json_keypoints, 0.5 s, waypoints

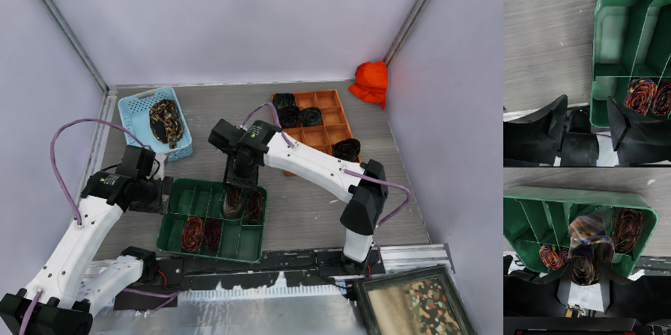R 192 32 161, 11 19 -98, -16 -97 -20, 38. L 164 261 129, 31 -6 -95, -15 -99 1, 54. Camera -104 8 873, 46 -3 -89, -5 -100 1
{"right": {"points": [179.0, 9.3, 278.6, 196.2, 59.9, 167.3, 187.1, 3.5, 155.6]}, "left": {"points": [125.9, 268.1, 242.6, 157.8, 224.6, 129.2, 169.2, 298.2, 128.6]}}

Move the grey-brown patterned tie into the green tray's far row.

{"right": {"points": [179.3, -4.0, 257.1, 195.1, 39.0, 143.9, 188.0, -4.3, 135.3]}, "left": {"points": [126.2, 268.1, 242.7, 158.0, 224.0, 129.3, 169.6, 298.6, 128.7]}}
